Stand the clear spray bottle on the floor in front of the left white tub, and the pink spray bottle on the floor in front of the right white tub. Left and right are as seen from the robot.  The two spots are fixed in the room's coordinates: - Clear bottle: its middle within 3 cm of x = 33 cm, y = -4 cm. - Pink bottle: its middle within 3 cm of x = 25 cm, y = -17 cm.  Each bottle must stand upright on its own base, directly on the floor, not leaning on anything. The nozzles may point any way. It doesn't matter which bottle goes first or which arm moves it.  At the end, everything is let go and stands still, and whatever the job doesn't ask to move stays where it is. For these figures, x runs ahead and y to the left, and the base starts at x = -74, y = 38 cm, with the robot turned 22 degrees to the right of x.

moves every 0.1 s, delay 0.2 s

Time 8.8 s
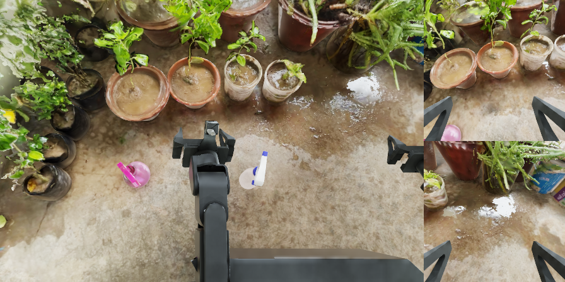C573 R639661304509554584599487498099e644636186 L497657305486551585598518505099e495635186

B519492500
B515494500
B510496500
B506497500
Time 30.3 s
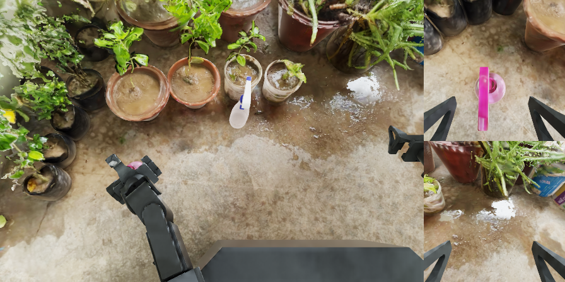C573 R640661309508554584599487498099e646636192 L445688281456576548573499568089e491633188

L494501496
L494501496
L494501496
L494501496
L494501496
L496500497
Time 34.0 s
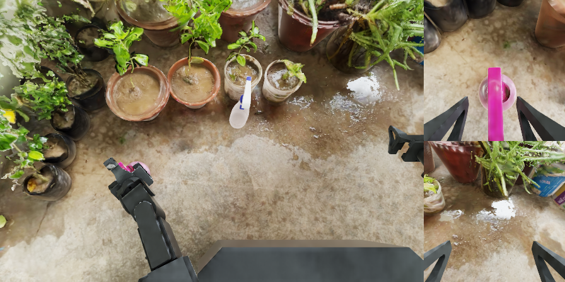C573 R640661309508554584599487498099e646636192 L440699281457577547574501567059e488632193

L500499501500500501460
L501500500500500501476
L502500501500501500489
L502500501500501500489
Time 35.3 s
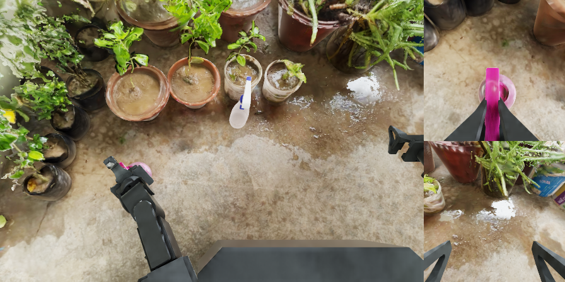C573 R640661309508554584599487498099e646636192 L441695281460579547576500565012e488632191

L534477512502510502490
L524485509502507501490
L531493509502507500490
L539499507501509500490
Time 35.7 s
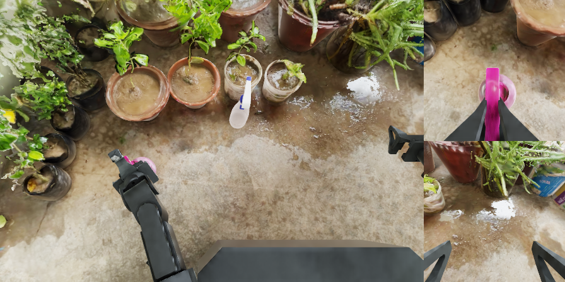C573 R640661309508554584599487498099e646636192 L448686284463577552582500557012e488632187

L548500508501511500490
L537501505500507499490
L533499507501507499490
L535498509501508501490
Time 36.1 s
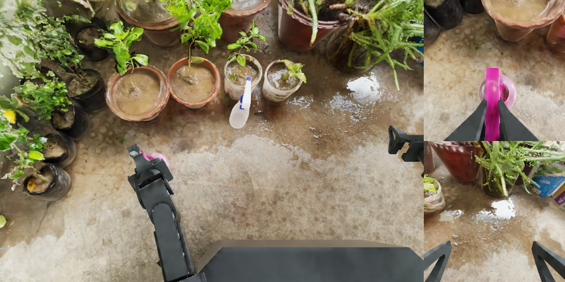C573 R640661309508554584599487498099e646636192 L461687287470578555588500548012e491633186

L544499509501510500490
L538501506501507498490
L535500505501507499490
L537499507501509500490
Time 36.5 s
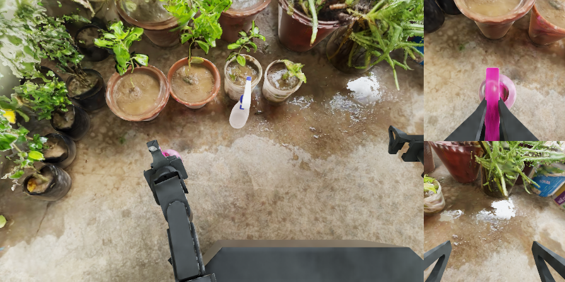C573 R640661309508554584599487498099e646636192 L472686290476577559592500539012e493634186

L545499509501510500490
L537500507501507499490
L537499507501507499490
L537498508501508500490
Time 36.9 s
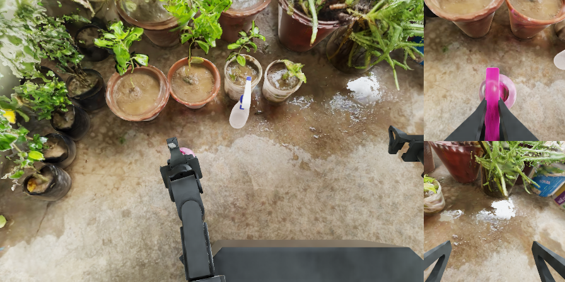C573 R640661309508554584599487498099e646636192 L483687292482577561596501528012e495635187

L546498509501510499490
L537498507501507498490
L535496510501507499490
L537494513502508500490
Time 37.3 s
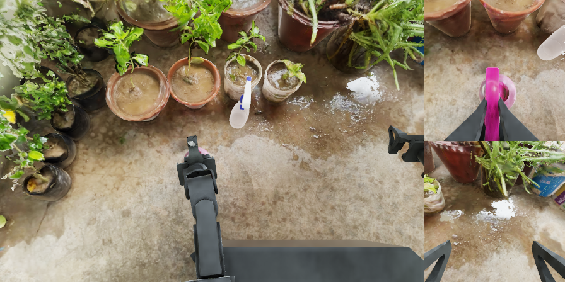C573 R640661309508554584599487498099e646636192 L495689293488578561598501518012e498635188

L546494516502510499490
L538496512502507498490
L535498511501507499490
L537499511500508500490
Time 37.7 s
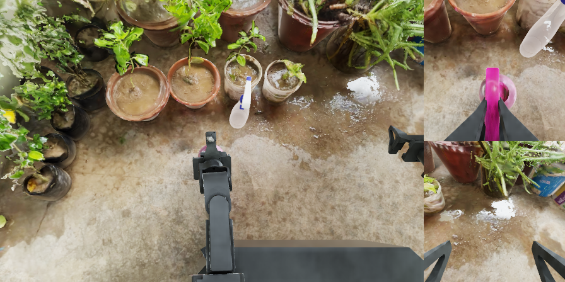C573 R640661309508554584599487498099e646636192 L507687297495577563600500507012e500636191

L545499514501510499490
L537498512501507498490
L535498511501507499490
L537498513501508500490
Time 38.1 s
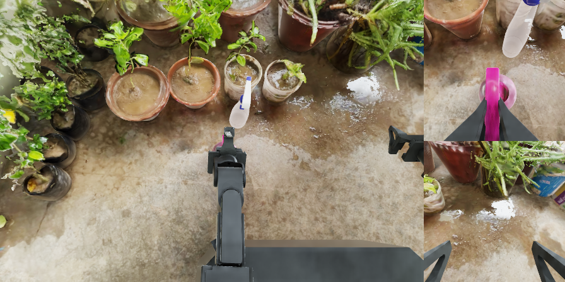C573 R640661309509554584599487498099e646636192 L518688301502578563600500497012e503636195

L545498516500510499490
L537497512501507498490
L535497513501507499490
L537499513500509500490
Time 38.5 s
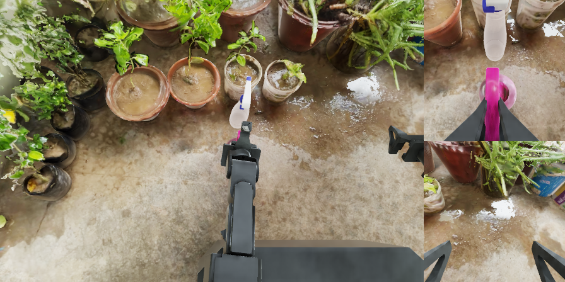C573 R640661309509554584599487498099e646636192 L529688305509578562599500486012e505636201

L546498517501510499490
L537495513502507499490
L536497513500507499490
L537499515500509499490
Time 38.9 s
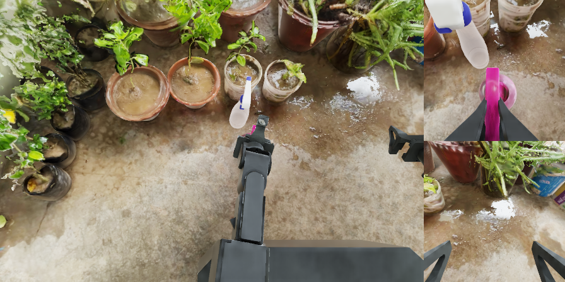C573 R641661309509554584599487498099e646636192 L540688309515577561597501475012e508634208

L544497520501510499490
L536495514501507499490
L535496515500507499490
L536499519500509499490
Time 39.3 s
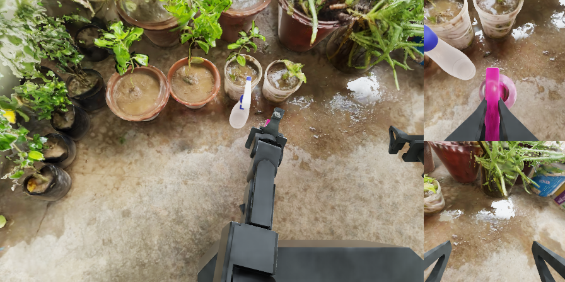C573 R641661309509554584599487498099e646636192 L550688315522578559594500465012e511632217

L540498525500510500490
L533495518501507500490
L529500519500506499490
L525507522500507499490e514472543
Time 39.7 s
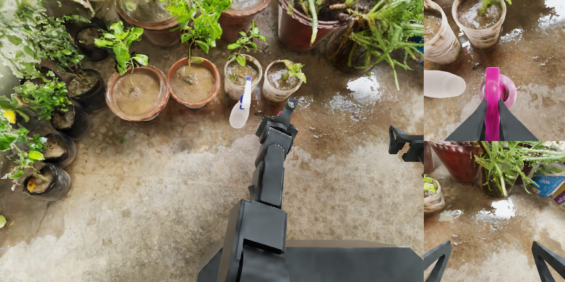C573 R641661309509554584599487498099e646636192 L559687323527577557590501456012e515626229

L524508525498507501490e518463552
L521503520499506501490
L520509508498503500490
L517519497497502500490
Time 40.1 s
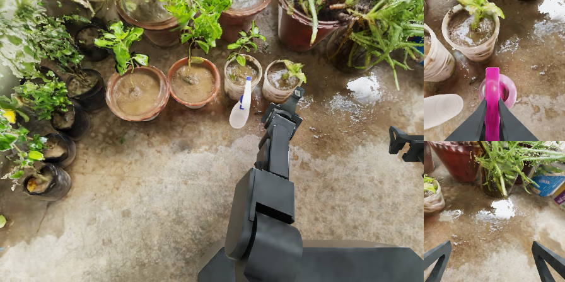C573 R641661309509554584599487498099e646636192 L564689334532576557587501450012e519616243

L513518493496502501490
L512514497e521479522
L513508498497502502490
L515506498
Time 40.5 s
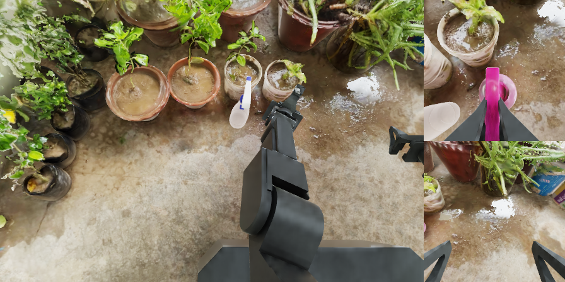C573 R641661309509554583599487498099e646636192 L564694334531578555587500450012e524608252

L515509496
L516507497
R501497501 L516507497
R501497501 L516507498
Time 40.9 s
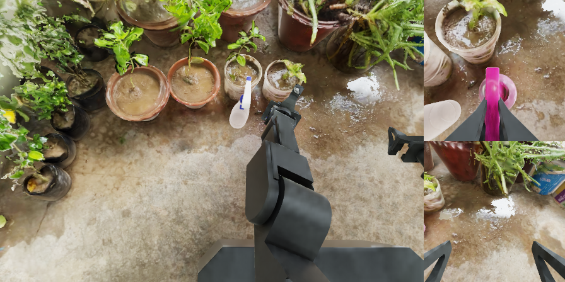C573 R640662309509555583599487498099e646639192 L564696335531577555587500450012e526607255

R501497501 L516508497
R502497501 L516507498
R502498501 L516504498
R503497502 L516501498
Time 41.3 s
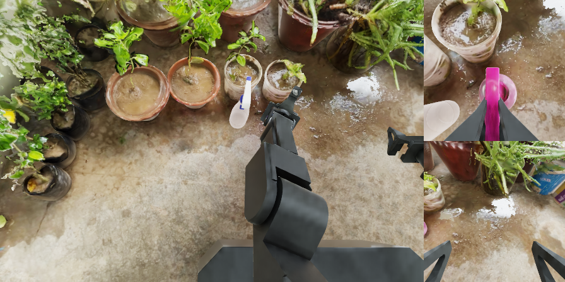C573 R640662309509555583599487498099e646641192 L564699335531577555587500450012e526609255

R503496501 L516500496
R503496501 L516500496
R503496501 L516500496
R503496501 L516500495
R503496501 L516501495
R503496501 L516501495
R503496501 L516501495
R503497501 L516501495
R503498501 L516501495
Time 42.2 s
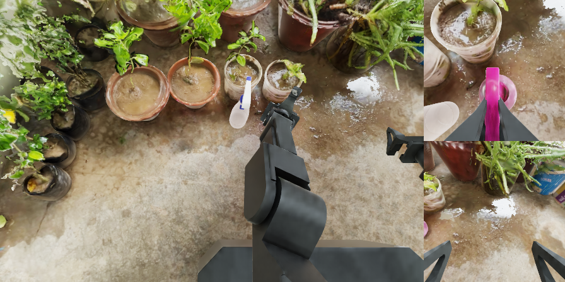C573 R640662309508554584599487498099e646642192 L564699335532577555587500450012e526610255

R501498501 L514501496
L513501496
R501498501 L511500496
L511501496
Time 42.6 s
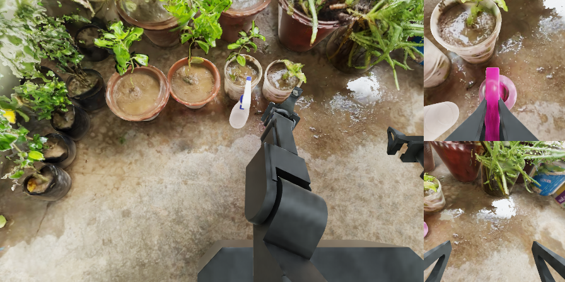C573 R640661309508554584599487498099e646642192 L565699335531577556587501450012e526610255

L511500497
L511500497
L511501496
L511501496
L511501496
L510500497
L510500497
L508500497
L504501498
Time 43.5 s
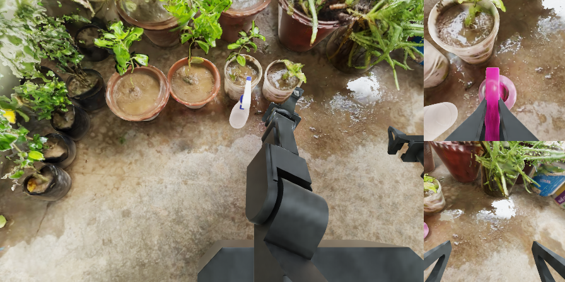C573 R640661309508554584599487498099e647642192 L567699334532577555586500450012e527610255

L502500499
L502500500
L502500500500500500540
L502501499500500500540
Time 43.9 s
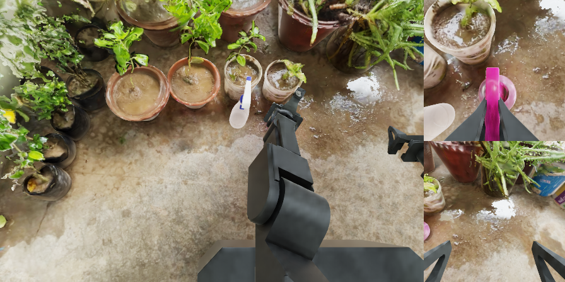C573 R640661309508554584599487498099e647642192 L567699334532577555586500449012e528609256

L499487494500501500540
L494473490500500500540
L488457475497500504540e445592409
R500503496496500500500 L484451458495500504532e423633372
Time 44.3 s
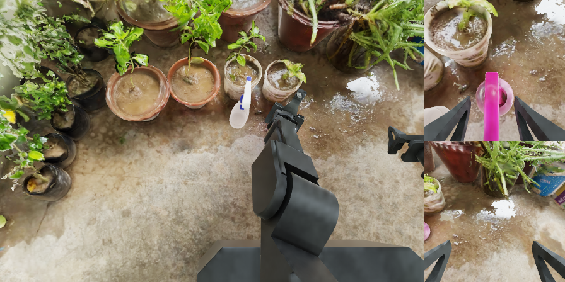C573 R640660310508550586599487498099e647642192 L569696334535574558586499449068e530604259

R498492496e500503500 L484451457498488494515e421654355
R498489500e500505500 L478451452501495502505e424657349
Re500506500 L479448456502496502500e424657350
R498501499e500506500 L484445458503496502500e426655350
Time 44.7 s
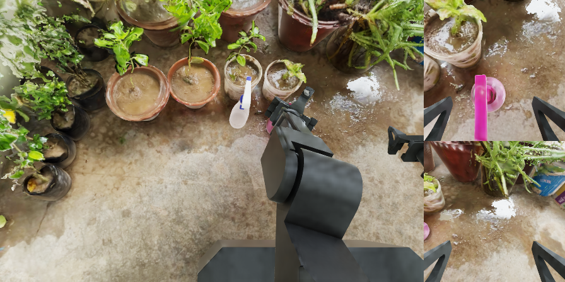C573 R641661309508553584599487498099e647641192 L570694331536577552584497446099e531596264

R498501499e500506500 L493442457503497501500e429654351
R498501499e500506500 L498442457503498501500e430654351
R498501499e500506500 L498442457503498501500e430654351
R498501499e500506500 L497442457503498501500e430653352
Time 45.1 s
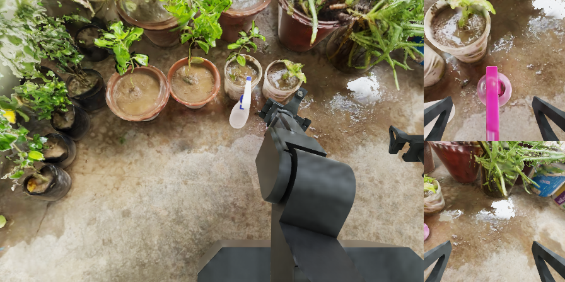C573 R641661309508553584599487498099e647641192 L567695331535578552585498447099e530596263

R499501499e501506500 L497441457503498501500e429653352
R499501499e501505500 L497441458503498501500e429653353
Re501505500 L497441458503498501500e428652353
Re501505500 L497441458503498501500e428652353
R499501499e501505500 L497441458503498501500e427652354
R499501498e501505500 L497441458503498501500e427652354
Re501505500 L497441458503498501500e426651354
L500500500500500500500 B500500500
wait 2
L500498502
L500497502
L500498502
L500492503
L500490503
R499501499 L500488502
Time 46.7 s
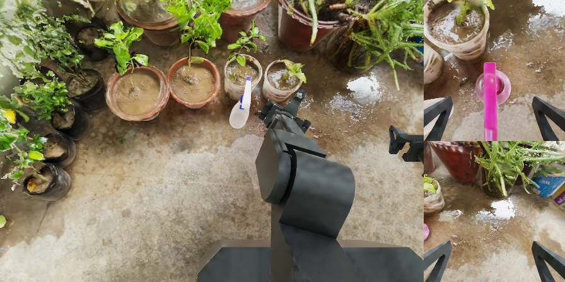C573 R641660310508553585599487498099e647640192 L567696330535578551585497447099e530596263

R499502499 L500486503
R499505499 L500487503
R498507498 L500489502
R498506498 L500490501
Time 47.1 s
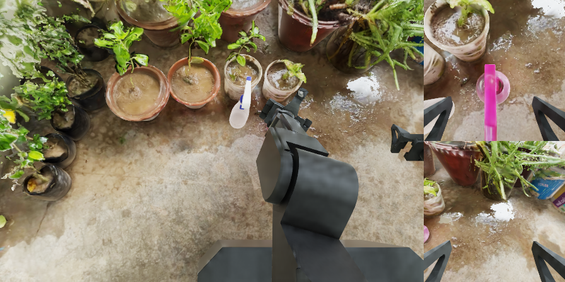C573 R641659310508552585599487498099e647638192 L567693330535578551585497447099e530594263

R497506498 L500489501
R497506498 L500490501
R497507498 L500489501
R497507498 L500490501
